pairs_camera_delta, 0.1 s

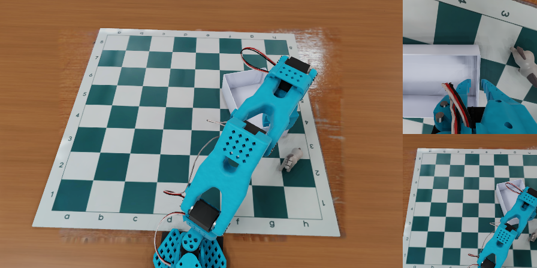R 124 -16 531, -5 52 85, 23 84 -50, 13. Camera 476, 2 -54 -84

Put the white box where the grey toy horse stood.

position x=-3 y=-2 z=+1 rotation rx=-0.1 ry=-0.1 rz=+0.0 grip=-8
